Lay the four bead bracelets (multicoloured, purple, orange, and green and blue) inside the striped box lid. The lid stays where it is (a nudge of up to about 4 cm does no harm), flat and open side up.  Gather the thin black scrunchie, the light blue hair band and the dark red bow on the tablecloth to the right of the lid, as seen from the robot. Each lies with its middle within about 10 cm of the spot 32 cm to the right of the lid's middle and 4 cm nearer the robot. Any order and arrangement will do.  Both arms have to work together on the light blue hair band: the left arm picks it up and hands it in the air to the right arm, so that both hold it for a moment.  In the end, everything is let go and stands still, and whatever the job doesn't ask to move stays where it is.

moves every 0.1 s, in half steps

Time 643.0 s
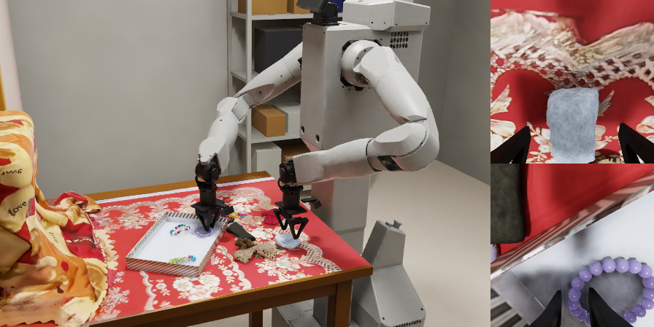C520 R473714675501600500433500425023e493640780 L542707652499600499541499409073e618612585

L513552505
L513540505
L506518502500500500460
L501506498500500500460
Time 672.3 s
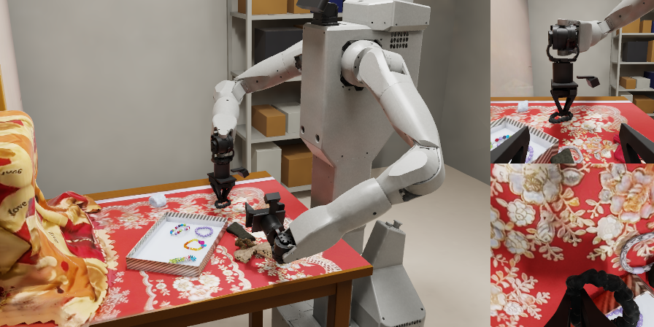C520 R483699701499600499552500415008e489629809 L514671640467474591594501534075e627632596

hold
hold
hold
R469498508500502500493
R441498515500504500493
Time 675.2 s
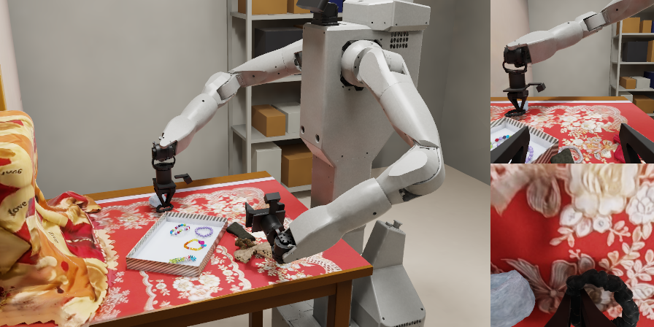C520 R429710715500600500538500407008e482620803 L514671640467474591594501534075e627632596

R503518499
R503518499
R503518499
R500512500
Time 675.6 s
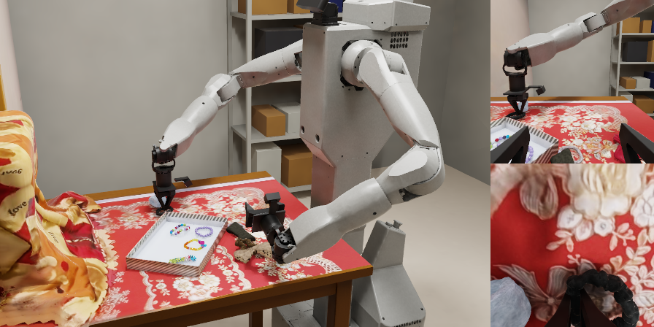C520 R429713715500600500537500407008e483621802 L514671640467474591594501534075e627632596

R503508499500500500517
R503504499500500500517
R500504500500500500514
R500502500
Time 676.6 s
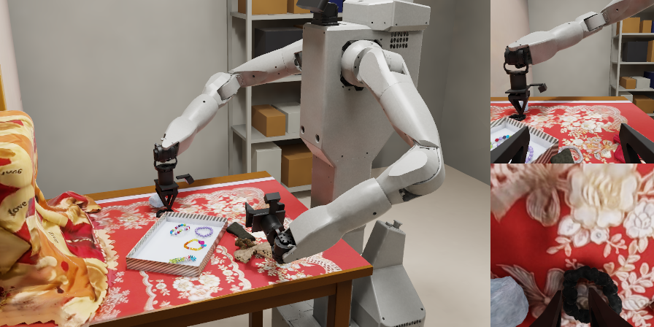C520 R431708715500600501545501411030e482619803 L514671640467474591594501534075e627632596

R536402490497474501540
R559438485497478501533
R568474484500482500514
R574500489500484500505
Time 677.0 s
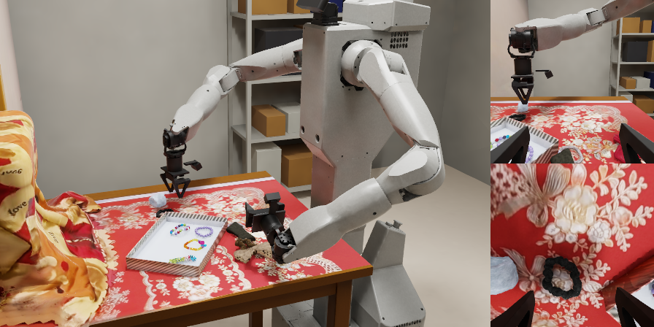C520 R442697711499600500558500418069e481614808 L514671640467474591594501534075e627632596

R577504488500484500500
R578502486500486500500
R571500488500486500500
R571500486500484500500
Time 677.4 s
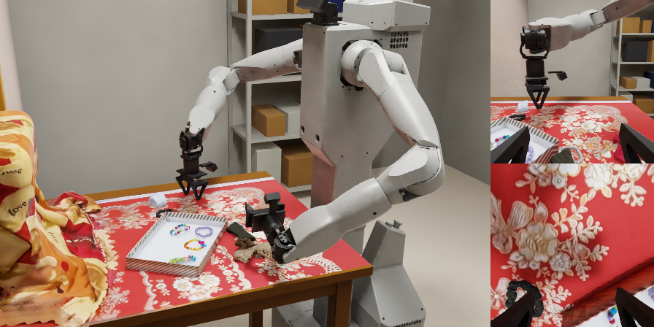C520 R457697708500600500566500425069e482615810 L514671640467474591594501534075e627632596

R573500486500484500500
R573500486500486500500
R574502485500486500500
R573500482500484500500
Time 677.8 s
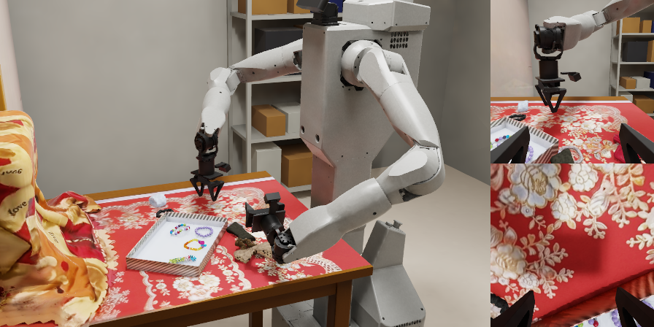C520 R471697705500600500573500432069e482616810 L514671640467474591594501534075e627632596

R575500481500484500500
R576500479498484499500
R576500479498484499500
R577500482501484498500
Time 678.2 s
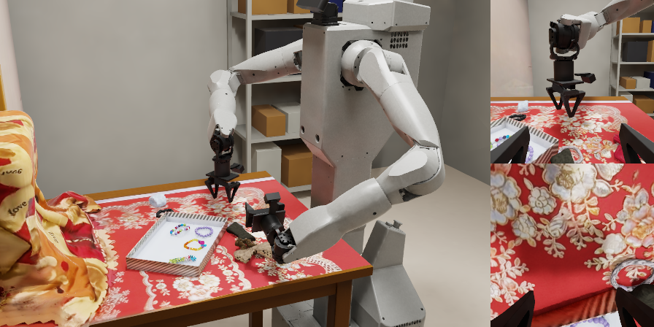C520 R486698702500600500580500441069e483619807 L514671640467474591594501534075e627632596

R577500482500484500500e509526482
R576498479500484500500e511530481
R582504481499484497500
R580502480499484497500
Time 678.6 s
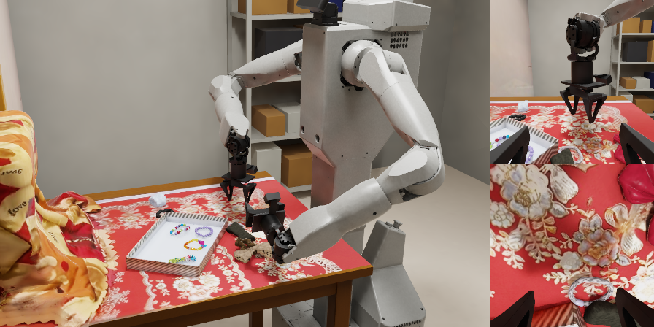C520 R500698698500600500586500450069e484623803 L514671640467474591594501534075e627632596

R577500482500484500500
R577500482500484500500
R573498480498484499500
R565498481498486499500
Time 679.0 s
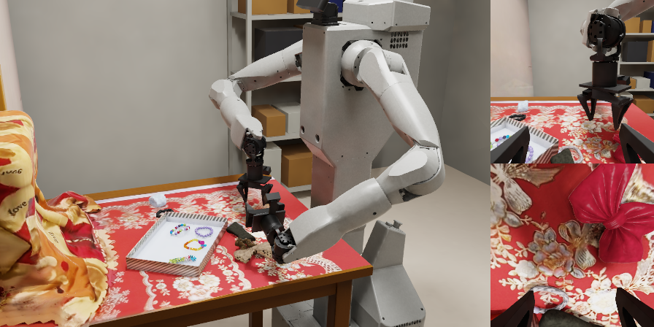C520 R514698695500600500591500459069e485626798 L514671640467474591594501534075e627632596

R552500485500490500500e512526479
R540500489500492500500e513526483
R539502493501494498500
R530500494500494500500
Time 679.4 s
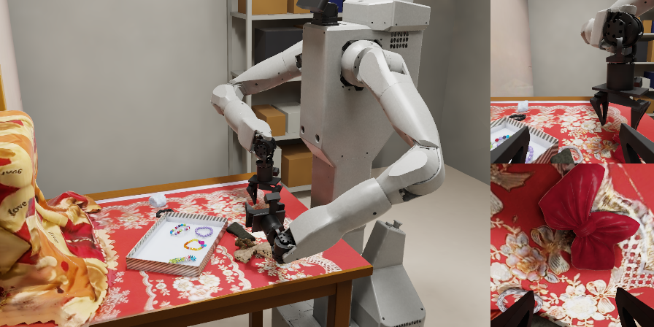C520 R522698693500600500593500464069e487630795 L514671640467474591594501534075e627632596

R522496493
R518498496500496500500
R516500497
R514500497500496500500
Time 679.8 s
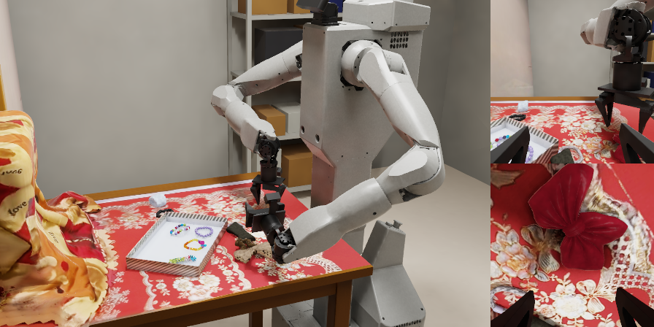C520 R525698692499600500594500466069e487631793 L514671640467474591594501534075e627632596

R517498495
R516500497
R509500499
hold
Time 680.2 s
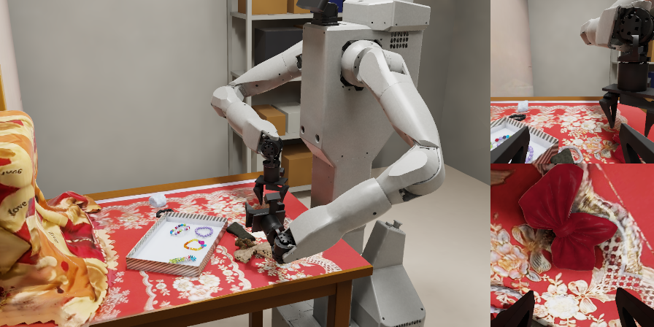C520 R527698692500600500595500467069e487631792 L514671640467474591594501534075e627632596

hold
hold
R499522504500498500500
R500546504
R504560508501496498500
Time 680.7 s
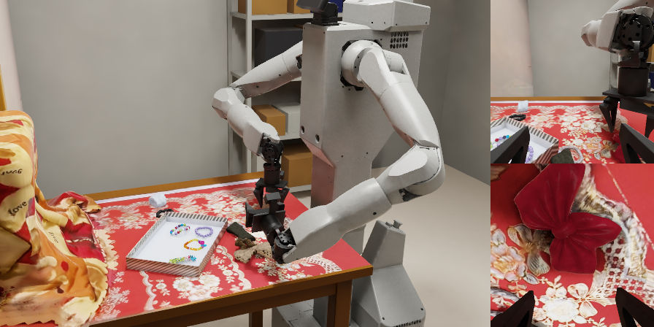C520 R528702692499600499595501469069e489633792 L514671640467474591594501534075e627632596

R503564510
R500554504
R499546504
R499534502
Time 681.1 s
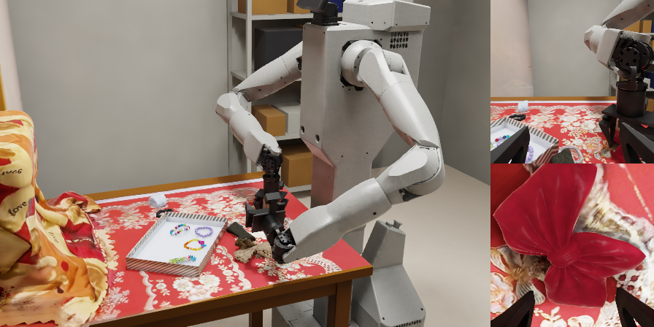C520 R527712693499600499595500469069e492638793 L514671640467474591594501534075e627632596

R502524501
R503512499500500500460
R500504500500500500460
R500502500500500500460
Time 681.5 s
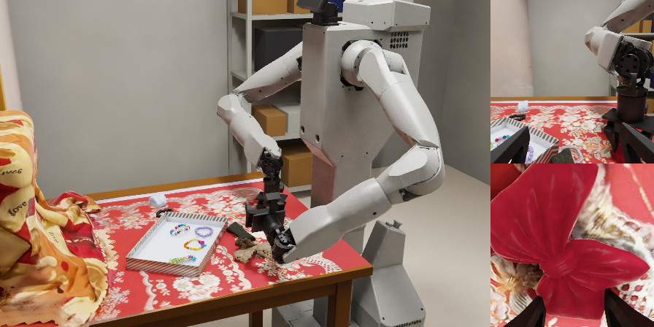C520 R528715693500600499595500469048e493639793 L514671640467474591594501534075e627632596

R500502500500500500460
R500502500500500500460
R500500500500500500460
R500476500
